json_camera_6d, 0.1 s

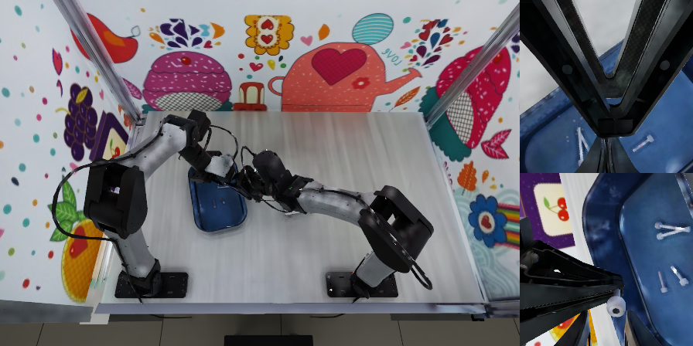R -83 30 850, -78 -2 62, 51 55 66, 23. L -117 27 878, 47 58 66, -39 81 -44, 4. Camera 901, 1 -46 -89
{"right": {"position": [-0.083, 0.030, 0.850], "rotation": [0.357, -0.834, 0.421, 0.509, 0.552, 0.660], "gripper": 0.023}, "left": {"position": [-0.117, 0.027, 0.878], "rotation": [0.794, 0.050, -0.606, -0.385, 0.812, -0.437], "gripper": 0.004}}

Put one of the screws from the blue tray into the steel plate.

{"right": {"position": [-0.088, 0.033, 0.863], "rotation": [0.349, -0.836, 0.424, 0.514, 0.549, 0.659], "gripper": 0.022}, "left": {"position": [-0.117, 0.027, 0.879], "rotation": [0.793, 0.042, -0.608, -0.383, 0.811, -0.443], "gripper": 0.000}}
